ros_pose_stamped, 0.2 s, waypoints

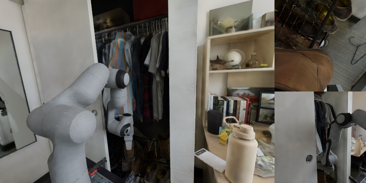R 511 129 -104, 9 10 -99, -80 -58 -13, 12. Camera -158 -408 490, 83 53 -17, 52 -85 -6
pose: {position: {x: 0.5107, y: 0.1293, z: -0.1037}, orientation: {x: -0.889, y: 0.453, z: -0.018, w: 0.065}}
gripper: {position: 0.0124}

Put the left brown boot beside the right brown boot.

pose: {position: {x: 0.5402, y: 0.1036, z: -0.0786}, orientation: {x: -0.871, y: 0.485, z: -0.031, w: 0.074}}
gripper: {position: 0.0000}
